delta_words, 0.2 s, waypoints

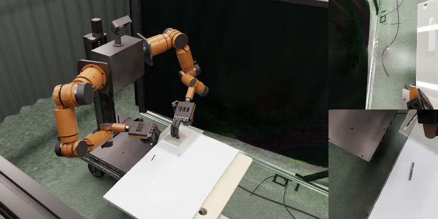R -73 1242 1469, 22 96 18, -67 1 74, 34, tips -96 -78 145, -94 -112 149, -68 -127 146, -37 -90 42, -19 -109 34. L 130 1319 1742, 16 91 39, 25 35 -90, 151, tips -95 46 167, -183 203 102, -160 227 99, -37 91 43, -18 109 35. Camera 1351, 0 56 83, 100 0 0

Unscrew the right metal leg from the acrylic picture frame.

R right 1 up 2 away 13 cw 3 close 1t500500500i500500500r500500500l500500500 L right 0t501500500i500500500m500500500r500500500l500500500
